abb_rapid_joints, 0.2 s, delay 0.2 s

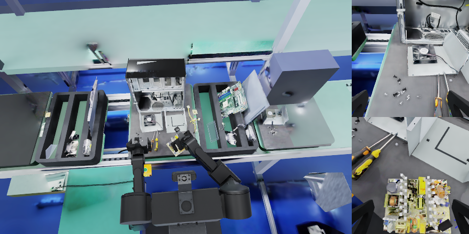R joints -23 11 40 -103 -21 -10 73, 439 -3 95, 52 38 -77, 58 -82 -1, 99. L joints -1 -6 2 112 5 0 -42, 446 239 118, 93 2 -35, 1 -100 -2, 99. Camera -113 35 1345, 50 -2 -87, -7 -100 -1
T_ROB_R: MoveAbsJ [-23.3,11.0,40.1,-103.2,-21.5,-10.0,73.4], vmax, fine, tool0;
T_ROB_R: g_MoveTo 99.2;
T_ROB_L: MoveAbsJ [-1.4,-5.8,2.4,112.1,4.8,-0.3,-41.7], vmax, fine, tool0;
T_ROB_L: g_MoveTo 99.3;

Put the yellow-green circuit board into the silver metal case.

T_ROB_R: MoveAbsJ [-23.7,11.5,40.2,-102.8,-21.3,-10.1,73.7], vmax, fine, tool0;
